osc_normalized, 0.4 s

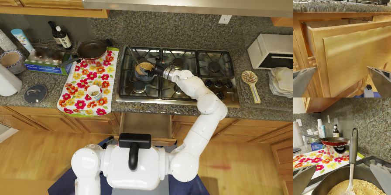R 636 -5 175, 47 87 -13, 87 -48 -8, 86. L 162 150 -123, 81 -52 -26, -54 -84 -1, 86. Camera -86 -45 1087, 46 1 -89, 5 -100 1

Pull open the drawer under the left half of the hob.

[0.000, 0.000, 0.000, 0.000, 0.000, 0.000, -0.99, -0.007, 0.162, 0.003, -0.004, 0.000, -0.008, -1.00]
